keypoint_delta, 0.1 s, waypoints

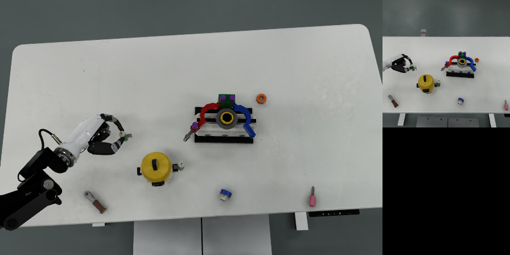R 421 699 216, -80 59 11, 18 5 98, 28, tips -42 125 188, -45 173 205, -49 122 152, -69 128 142, -89 134 133. L -178 854 250, 86 50 15, -17 -1 99, 15, tips 37 103 197, 41 154 210, 44 111 155, 65 115 148, 87 119 142. Camera 959, 0 95 30, 100 0 0

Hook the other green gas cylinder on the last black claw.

R500502500498497494499498503t500501499i500499500m500500500r500500500l500500500 L496490452503501479497501508t500500500i500500500
